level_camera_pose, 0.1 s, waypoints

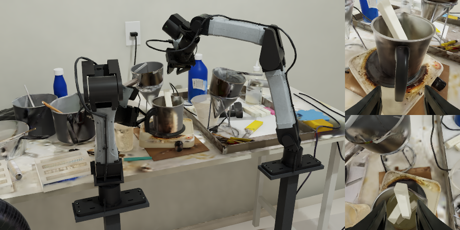R 2 409 1408, -33 77 55, 93 18 31, 34. L -115 533 1276, 67 32 67, 73 -9 -68, 48. Camera 675, 0 38 92, 100 0 0
R501602602467577555593518531034 L471633569567532567573491432048

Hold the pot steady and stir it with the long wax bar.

R503601601469577555594516530034 L470627568568529567570498429049
